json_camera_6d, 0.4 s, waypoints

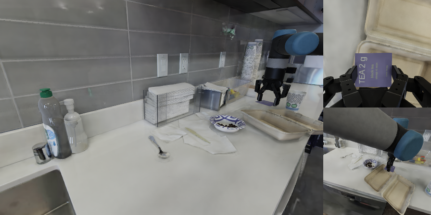R 502 -31 739, 0 94 35, 47 31 -82, 63. Camera 341, 0 -94 -35
{"arm": {"position": [0.502, -0.031, 0.739], "rotation": [0.880, -0.161, 0.446, 0.474, 0.309, -0.825], "gripper": 0.063}}

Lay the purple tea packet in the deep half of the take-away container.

{"arm": {"position": [0.477, 0.004, 0.667], "rotation": [0.973, -0.077, 0.218, 0.231, 0.341, -0.911], "gripper": 0.053}}
